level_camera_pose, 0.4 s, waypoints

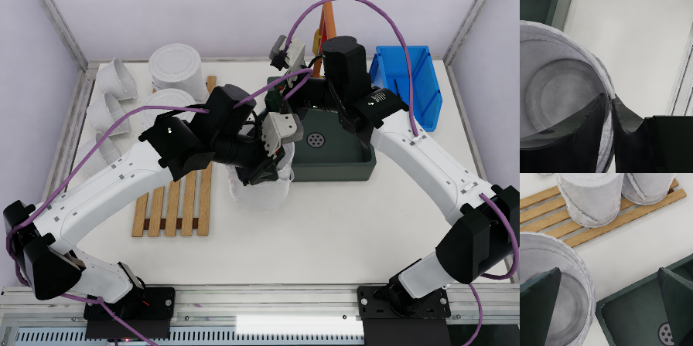R 11 637 517, -83 35 42, 44 -4 90, 83. L 20 682 371, 75 64 18, 27 -5 -96, 5. Camera 943, -1 88 48, 100 1 0
R503659379417535542544496590083 L505671343575564518527495404005

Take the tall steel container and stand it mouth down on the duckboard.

R513657373409514538538502592087 L501667347578559522534490407000
